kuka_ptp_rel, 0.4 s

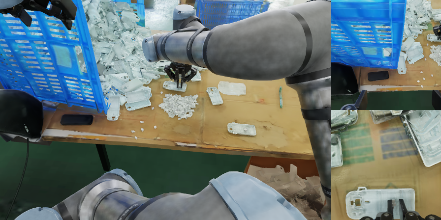R joints -58 -134 -74 -62 90 38, 698 30 23, -1 0 -100, -11 -99 0, 13. L joints -45 -52 -109 -86 71 41, 371 308 441, 49 3 -87, 0 -100 -3, 88. Camera -119 2 714, 69 7 -72, 11 -99 1

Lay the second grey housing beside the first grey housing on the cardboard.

R: PTP_REL {A1 -0.44, A2 0.07, A3 -0.98, A4 0.92, A5 0.00, A6 -0.42}
R: GRIP(12.3)
